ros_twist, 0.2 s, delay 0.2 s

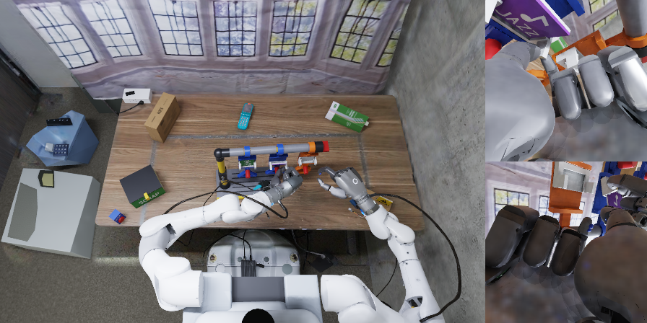R 422 -238 277, 46 73 -51, -79 6 -61, 16, tips -49 -147 236, -46 -170 235, -21 -141 139, -5 -146 136, 10 -155 126. L 480 -122 224, 97 1 -23, 3 -100 5, 4, tips -40 156 221, -42 169 221, -19 148 133, 3 148 132, 18 157 122. Camera -38 34 1387, 43 1 -90, -1 -100 -2

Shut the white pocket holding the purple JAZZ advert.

right_twist: {linear: {x: 0.000, y: 0.000, z: 0.000}, angular: {x: 0.00, y: 0.00, z: 0.00}}
right_gripper: {position: 0.018}
right_thumb: {thumb_x: 0.000, thumb_y: 0.000, thumb_z: 0.000}
right_index: {index_x: 0.000, index_y: 0.000, index_z: 0.000}
right_middle: {middle_x: 0.000, middle_y: 0.000, middle_z: 0.000}
right_ring: {ring_x: 0.000, ring_y: 0.000, ring_z: 0.000}
right_little: {little_x: 0.000, little_y: 0.000, little_z: 0.000}
left_twist: {linear: {x: 0.010, y: -0.002, z: 0.012}, angular: {x: -0.05, y: 0.59, z: 0.02}}
left_gripper: {position: 0.000}
left_thumb: {thumb_x: 0.000, thumb_y: 0.000, thumb_z: 0.000}
left_index: {index_x: 0.000, index_y: 0.000, index_z: 0.000}
left_middle: {middle_x: 0.000, middle_y: 0.000, middle_z: 0.000}
left_ring: {ring_x: 0.000, ring_y: 0.000, ring_z: 0.000}
left_little: {little_x: 0.000, little_y: 0.000, little_z: 0.000}
